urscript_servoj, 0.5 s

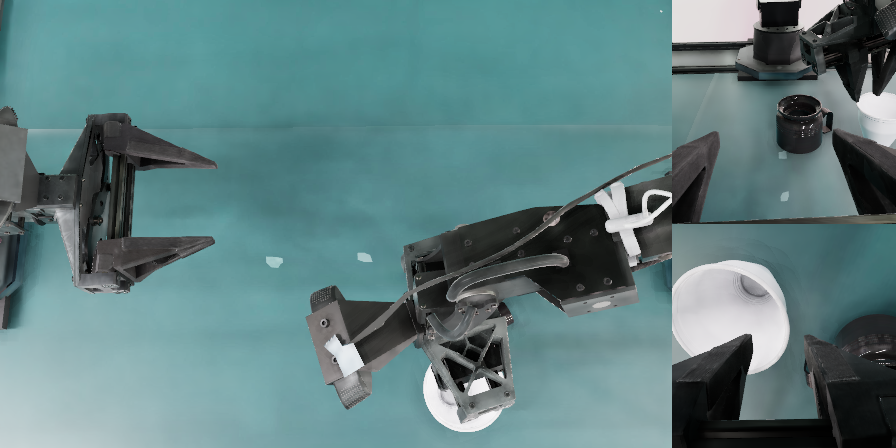R joints 11 10 12 13 69 -11, -116 -101 114, -18 -5 -98, 93 31 -18, 26. L joints 0 -16 73 -1 -57 0, 1 123 202, 2 -100 1, -100 -2 0, 62. Camera -178 -5 802, 26 2 -97, 1 -100 -1
servoj([0.2006, 0.1770, 0.2146, 0.2188, 1.2052, -0.1987]) # right
rq_move(157) # right
servoj([0.0010, -0.2855, 1.2682, -0.0159, -0.9966, 0.0084]) # left
rq_move(24) # left

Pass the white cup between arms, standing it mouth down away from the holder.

servoj([0.2031, 0.2005, 0.2768, 0.2273, 1.1204, -0.2183]) # right
rq_move(160) # right
rq_move(22) # left
